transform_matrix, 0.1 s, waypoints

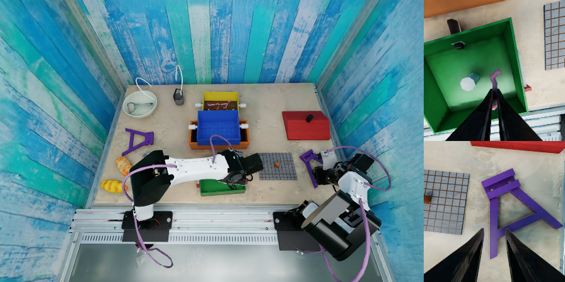R 194 -409 52, 50 5 -86, 10 -99 0, 32. L 167 -44 65, 25 -7 -96, -17 -99 2, 8. Camera -108 22 852, 49 3 -87, 1 -100 -2
right matrix: 0.860 0.102 0.500 0.194 0.087 -0.995 0.054 -0.409 0.503 -0.003 -0.864 0.052; gripper: 0.032
left matrix: 0.953 -0.166 0.254 0.167 -0.154 -0.986 -0.067 -0.044 0.262 0.025 -0.965 0.065; gripper: 0.008

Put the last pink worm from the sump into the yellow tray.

right matrix: 0.859 0.104 0.501 0.193 0.089 -0.995 0.053 -0.409 0.504 -0.001 -0.864 0.052
left matrix: 0.953 -0.163 0.257 0.167 -0.156 -0.987 -0.046 -0.042 0.261 0.003 -0.965 0.062; gripper: 0.007
